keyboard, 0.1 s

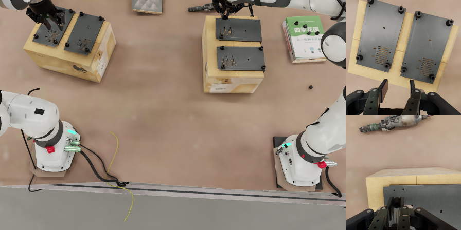R 237 991 802, -1 100 -2, 100 1 -2, 16. L -452 911 681, 0 100 0, 100 0 -3, 44. Camera 1205, 1 94 33, 100 -1 0

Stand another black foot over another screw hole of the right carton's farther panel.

R> a1 f3 x15 L> x1
